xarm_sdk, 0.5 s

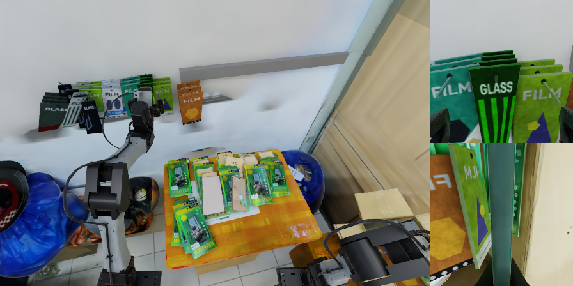R 54 -679 106, 8 -68 -73, 7 -73 68, 8. L 641 300 293, 99 15 0, 15 -99 -6, 88. Camera -84 39 869, 63 -3 -77, -2 -100 2
right.set_servo_cartesian([53.7, -679.4, 105.8, 136.9, -0.7, 5.9])
right.set_gripper_position(69)
left.set_servo_cartesian([640.5, 300.3, 292.5, -85.8, -86.4, -85.4])
left.set_gripper_position(761)

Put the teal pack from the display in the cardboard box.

right.set_servo_cartesian([49.5, -679.3, 79.9, 138.2, 0.1, 5.5])
right.set_gripper_position(17)
left.set_servo_cartesian([667.4, 312.5, 274.5, -105.1, -84.8, -63.7])
left.set_gripper_position(750)
